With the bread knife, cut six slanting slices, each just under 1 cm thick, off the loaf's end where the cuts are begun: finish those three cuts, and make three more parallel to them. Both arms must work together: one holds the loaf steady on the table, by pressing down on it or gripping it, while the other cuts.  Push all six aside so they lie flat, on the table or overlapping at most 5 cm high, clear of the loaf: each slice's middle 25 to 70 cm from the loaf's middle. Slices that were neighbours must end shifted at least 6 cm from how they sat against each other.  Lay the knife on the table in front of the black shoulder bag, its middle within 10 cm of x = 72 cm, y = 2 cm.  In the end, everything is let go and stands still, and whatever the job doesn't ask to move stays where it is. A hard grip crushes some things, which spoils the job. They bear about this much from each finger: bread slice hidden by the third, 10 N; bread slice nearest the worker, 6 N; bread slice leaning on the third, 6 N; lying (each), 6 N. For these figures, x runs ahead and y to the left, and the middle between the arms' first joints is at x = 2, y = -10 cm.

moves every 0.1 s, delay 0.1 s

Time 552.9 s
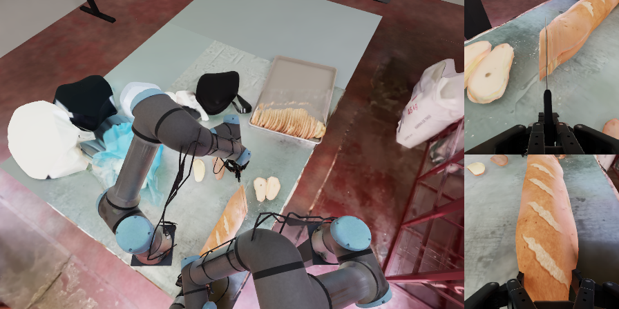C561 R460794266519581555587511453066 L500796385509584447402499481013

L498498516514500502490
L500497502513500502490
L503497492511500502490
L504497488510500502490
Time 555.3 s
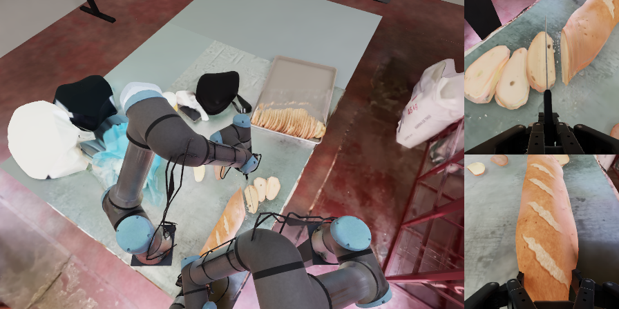C561 R460794266519581555587511453066 L510785383507593465402500481013

L502484491
L502489495
L501493497
L501496498
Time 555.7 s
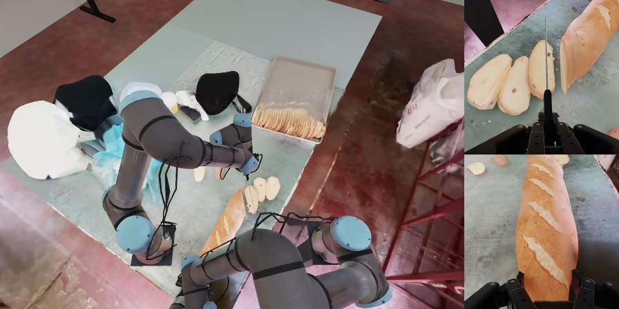C561 R460794266519581555587511453066 L510781381507593465402500481013

L501497499
L501498499
hold
hold
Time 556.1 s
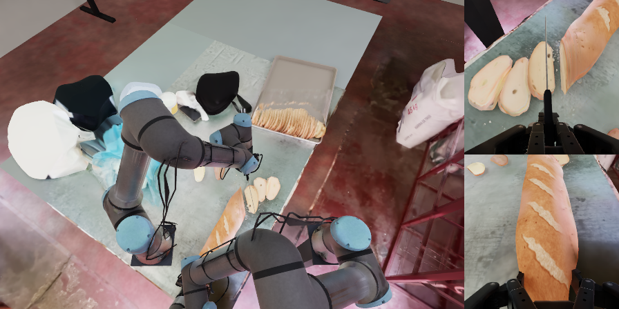C561 R460794266519581555587511453066 L510780381507593465402500481013

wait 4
L510498498501507499490
L520495495503514498490
L545489489505530495490
L566484484507543492490
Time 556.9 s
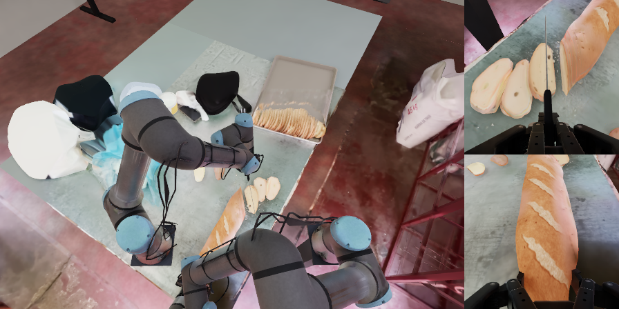C561 R460794266519581555587511453066 L513779380506594465401501486013

L584480479509555490490
L595478476510563488490
L598478471510566487490
L599480467511567487490
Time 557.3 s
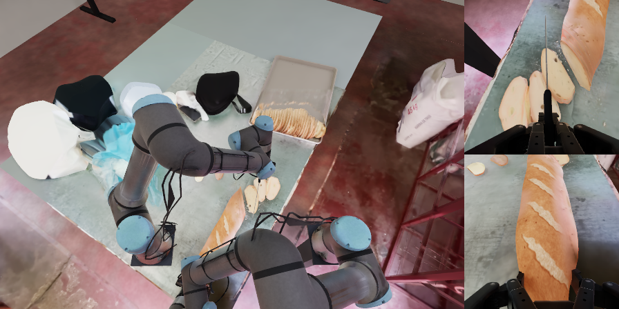C561 R460794266519581555587511453066 L531775375500596470404509527013

L587488454510564488490
L576496442509560488490
L563504430508556489490
L554510422507553489490
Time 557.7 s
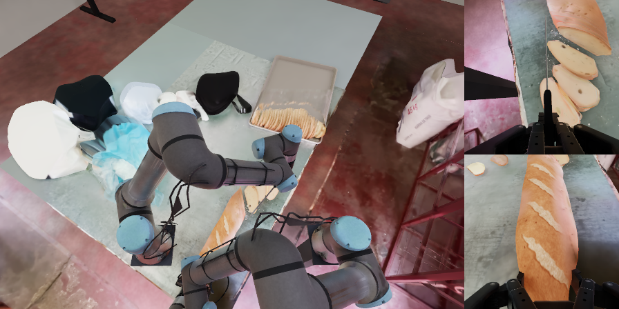C561 R460794266519581555587511453066 L552771364497598479433514573013

L543516429506545491490
L533521437505538492490
L520521462504526495490
L510520484502517497490
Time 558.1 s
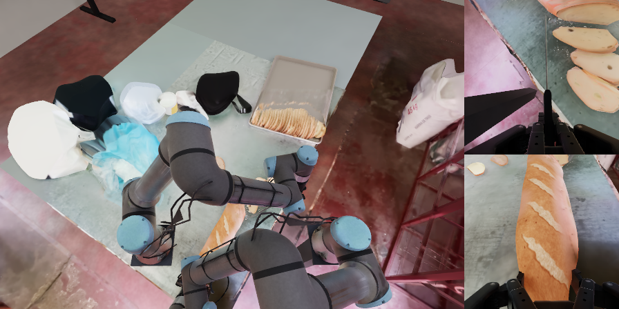C561 R460794266519581555587511453066 L562774346498599485468514594013

L502515508501509498490
L496510524501505499490
L491501532502502496490
L489493536502501493490
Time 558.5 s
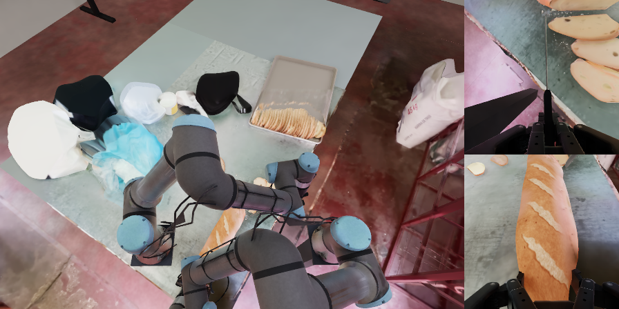C561 R460794266519581555587511453066 L564778345499599486479513597013

L485484535504500489490
L482477532504500485490
L482477534505500486490
L482479536504500487490
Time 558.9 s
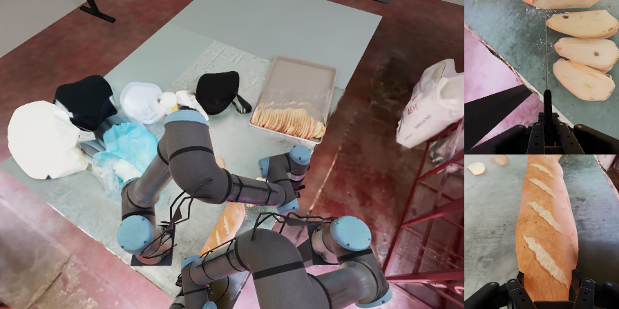C561 R460794266519581555587511453066 L561775353506599488480513597013

L484484540503500491490
L485489543502500493490
L487493545501500496490
L488496547501500497490
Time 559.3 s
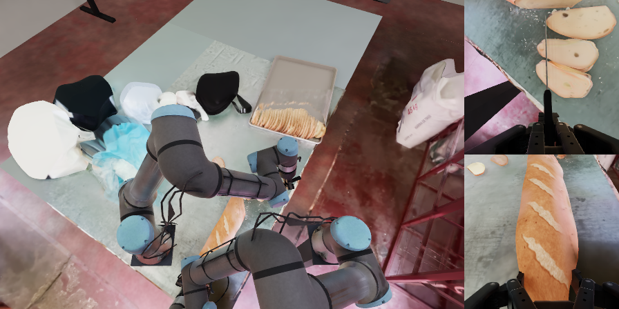C561 R460794266519581555587511453066 L557771362515598490481512597013

L490498548
L491501549500500500490
L492504549500500502490
L493506549499500504490
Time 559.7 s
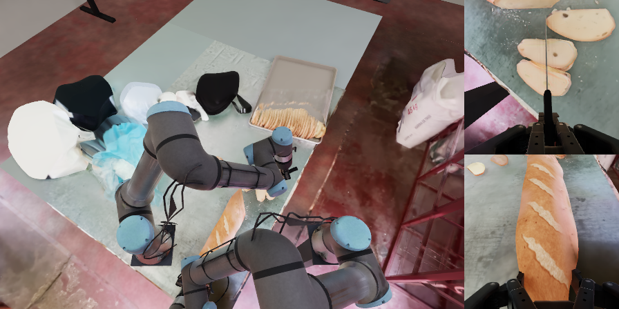C561 R460794266519581555587511453066 L555770373517598491482512598013

L493508548499500504490
L493508548499500505490
L495512544498500507490
L497515541497500509490
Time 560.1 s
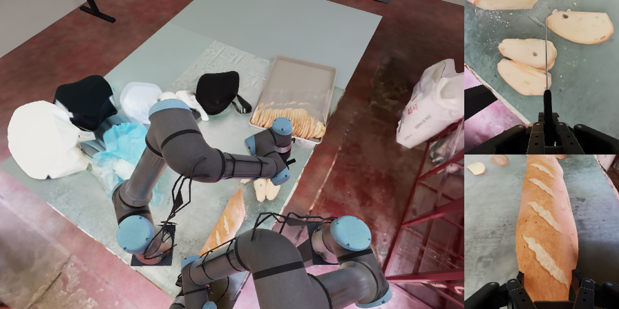C561 R460794266519581555587511453066 L554771385513599490481512597013

L501524534496499513490
L505531528495499517490
L508536524494500520490
L509539520493500522490
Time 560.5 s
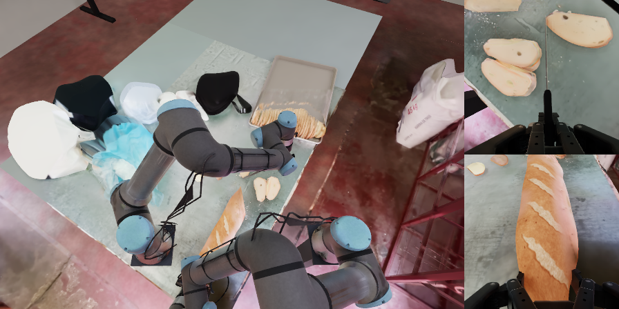C561 R460794266519581555587511453066 L554776393504599488480513597013

L508535517494500520490
L507530513495500517490
L504521509497500512490
L503514505498500507490
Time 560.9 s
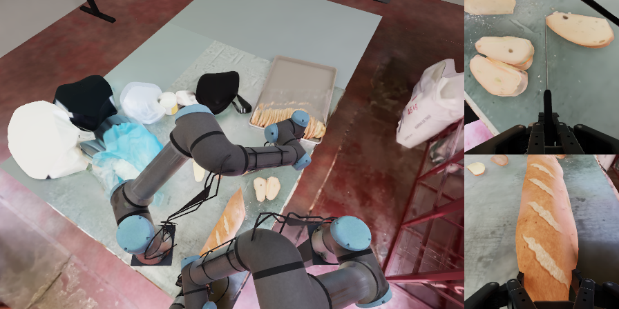C561 R460794266519581555587511453066 L557784397489598484478514597013

L502508503499500504490
L501505502
L500503501
L500502501
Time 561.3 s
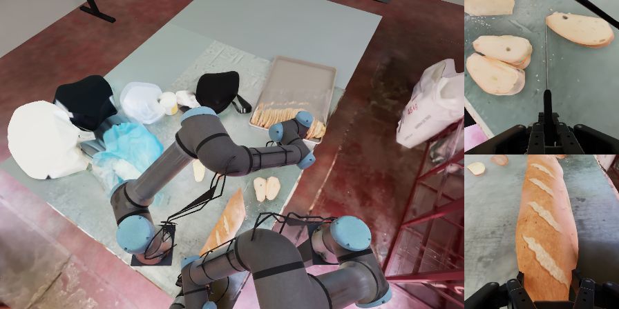C561 R460794266519581555587511453066 L557787398483597482477514596013

hold
hold
hold
hold
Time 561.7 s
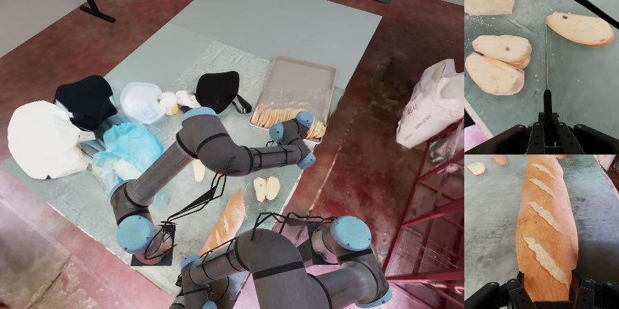C561 R460794266519581555587511453066 L557787398482597482477514596013

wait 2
L498495506499496501490
L495490513499493502490
L481486530499481504490
L467483545499471505490
L447487559499458506490
L431492569500449507490
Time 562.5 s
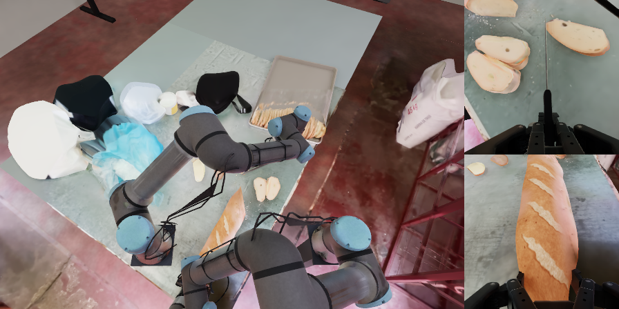C561 R460794266519581555587511453066 L554784404482596479464513592013

L419497574500442507490
L411501578501438508490
L407504571500438508490
L405507563500439508490
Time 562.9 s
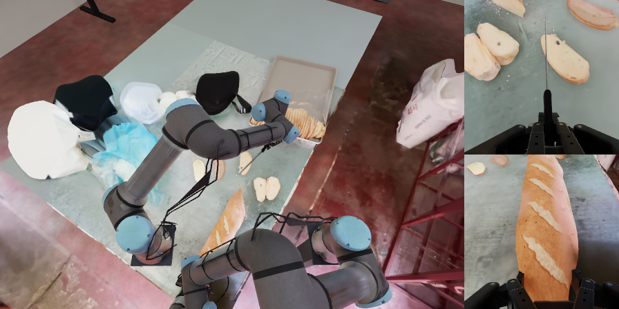C561 R460794266519581555587511453066 L537783422488595473426510567013

L404512546498443507490
L403516530497446506490
L405518518496450505490
L406520509496452505490
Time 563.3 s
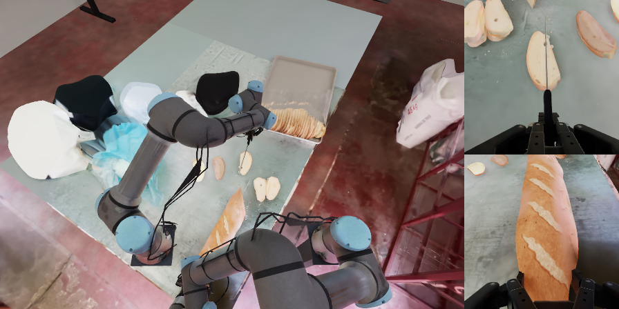C561 R460794266519581555587511453066 L514786436496595468403504524013

L422522505496461504490
L437523502497469503490
L460520501498479502490
L478516501499488501490
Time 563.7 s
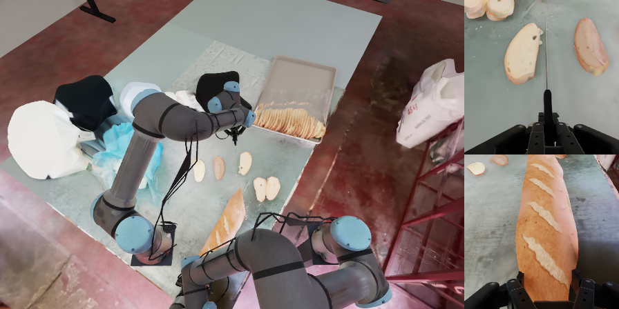C561 R460794266519581555587511453066 L495792438504594465400501490013

L504510504500493501490
L524507507500497500490
L545504510500498500490
L561502513500498500490
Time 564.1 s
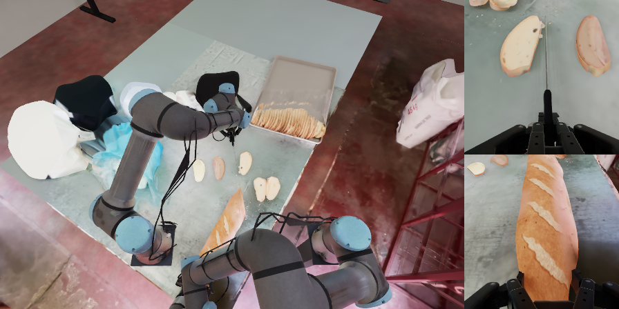C561 R460794266519581555587511453066 L493795439506593465402500482013

L563501512500491500490
L562500512500485500490
L555500508500476500490
L550500504500469500490
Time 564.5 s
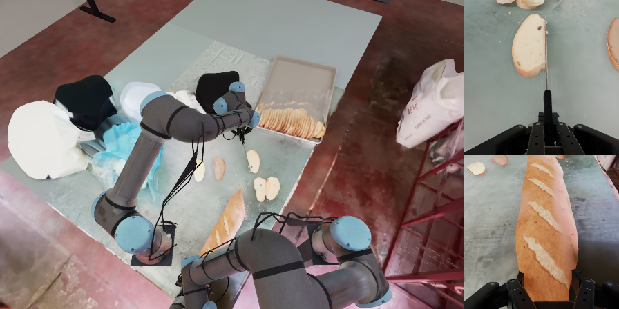C561 R460794266519581555587511453066 L508795441508594466403500476013

L549500500500465500490
L550500497500462500490
L544497495499468500490
L538493495499474499490
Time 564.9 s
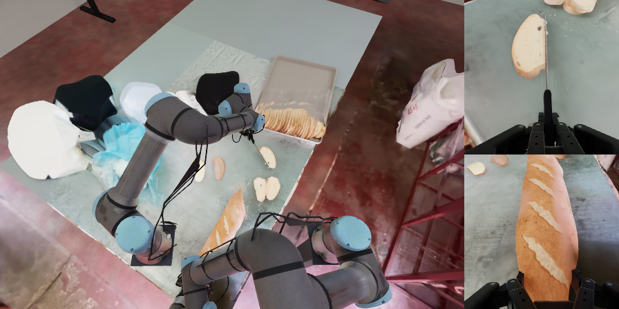C561 R460794266519581555587511453066 L520795442517594469413500450013

L522481488499486499490
L508470481499495499490
L488464460498508498490
L471463439497517497490
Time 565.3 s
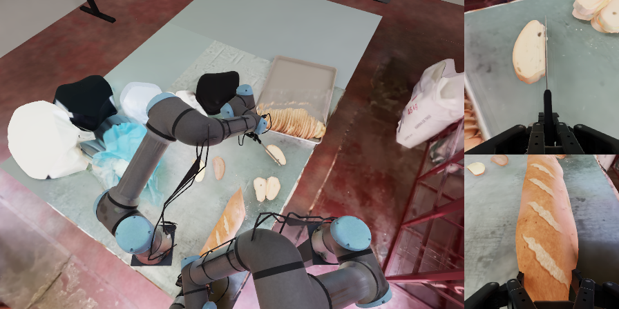C561 R460794266519581555587511453066 L526792439522593471422499438013

L457466420495525497490
L449469407494529496490
L448476400495529497490
L450482397495528497490
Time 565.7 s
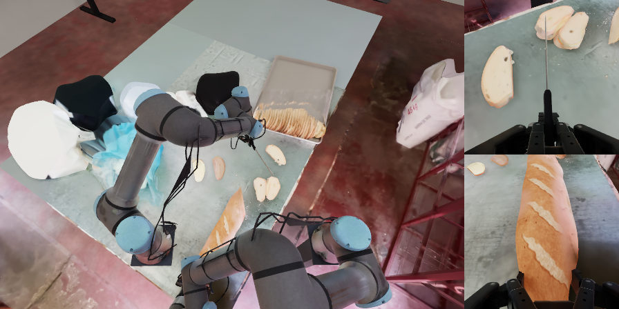C561 R460794266519581555587511453066 L516784422518592465412499452013

L455490398496524498490
L460496400497522498490
L468499415498517499490
L474501429499514499490
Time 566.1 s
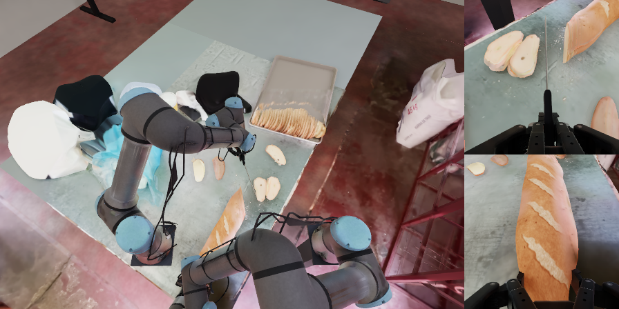C561 R460794266519581555587511453066 L505781401512590458405499470013

L482501452499509499490
L489500471500506499490
L494500484500503500490
L498499492
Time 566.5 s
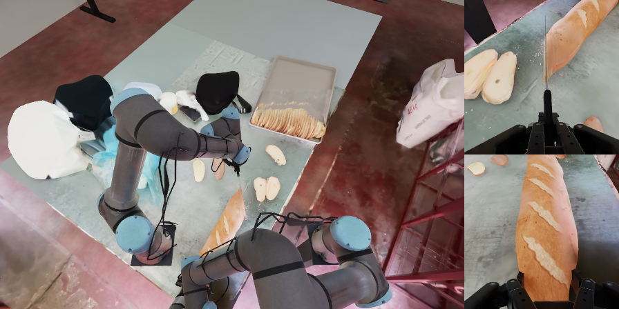C561 R460794266519581555587511453066 L499781385508590456402499481013

L499499496
hold
hold
hold
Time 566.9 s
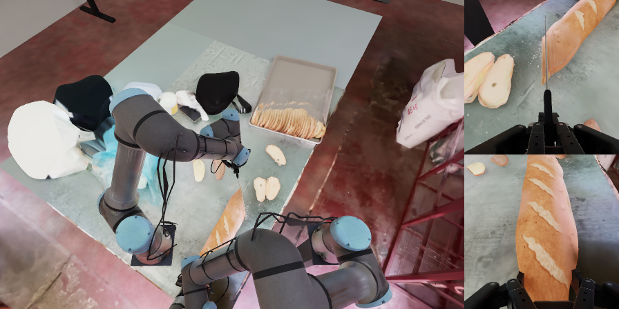C561 R460794266519581555587511453066 L498781384507590456402499482013

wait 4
L501502501498500499490
L501504500496500499490
L501509500491500498490
L500514499486500497490
L500518498482500496490
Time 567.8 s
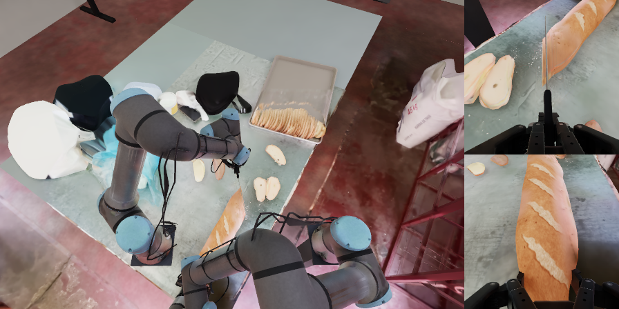C561 R460794266519581555587511453066 L499782384508588454402500482013

L500520497479500496490
L500521497478500495490
L500521497478500495490
L499519498481500496490
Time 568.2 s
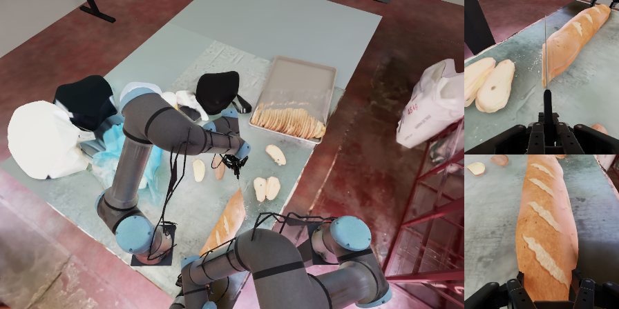C561 R460794266519581555587511453066 L499786383510579440402500482013

L499517499484500497490
L499514497489500498490
L500511495492500499490
L501508489496500499490
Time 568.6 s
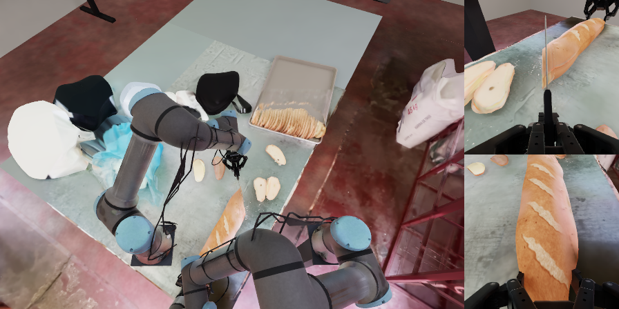C561 R460794266519581555587511453066 L499790383512570430402500483013

L502506485
L503504483500499500490
L503504482
L502504490504500501490
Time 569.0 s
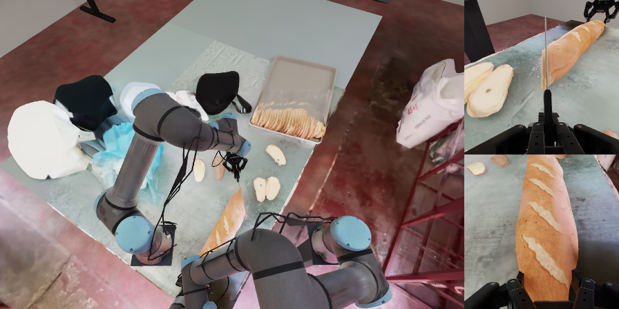C561 R460794266519581555587511453066 L499792380513568428402499482013

L500504499506500501490
L498505508508500502490
L497506515509500502490
L497506512509500502490
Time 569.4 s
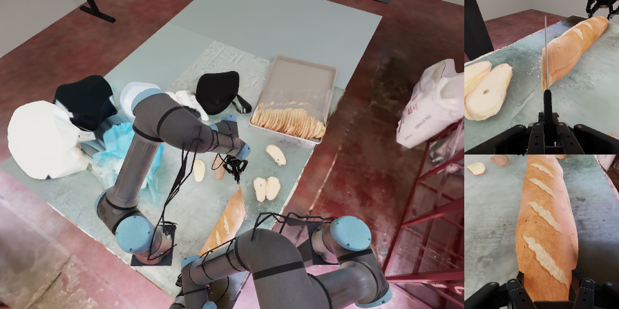C561 R460794266519581555587511453066 L499793379512572431402500482013

L498506508509500502490
L500505499508500502490
L502505491508500502490
L501504494509500502490
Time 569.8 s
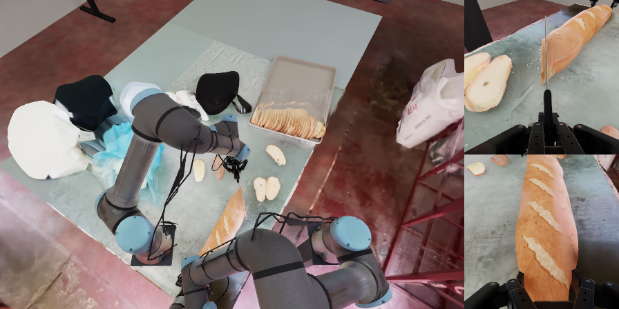C561 R460794266519581555587511453066 L499794381511577437402499482013

L500504499510500502490
L497503514512500502490
L494502527514500503490
L494501530515500503490
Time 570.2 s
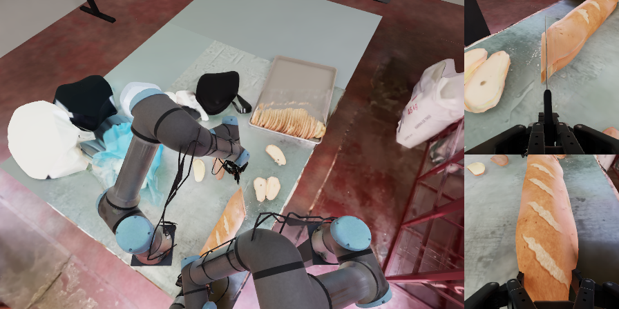C561 R460794266519581555587511453066 L499795381510582443402500482013

L494500529515500503490
L496500515514500503490
L499499500513500503490
L502499491511500502490
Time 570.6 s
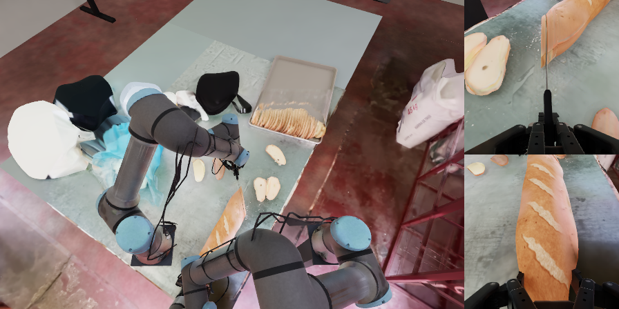C561 R460794266519581555587511453066 L498795387508588454402500482013

L503499487509500502490
L501500495507500501490
L499500505505500501490
L498501510504500501490
